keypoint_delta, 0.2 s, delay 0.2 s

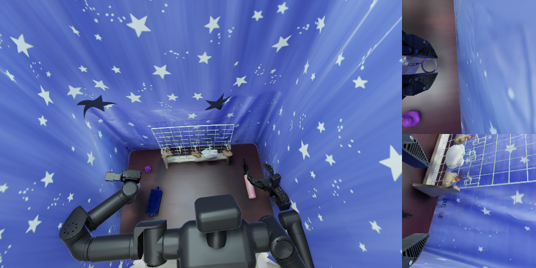R 294 1061 377, -39 34 85, 91 0 41, 108. L -481 1151 285, -41 91 1, 0 -1 100, 28. Camera 1316, -2 87 49, 100 2 0

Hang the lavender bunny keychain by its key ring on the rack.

R500500500495500498504500502 L534476490493488518473488548
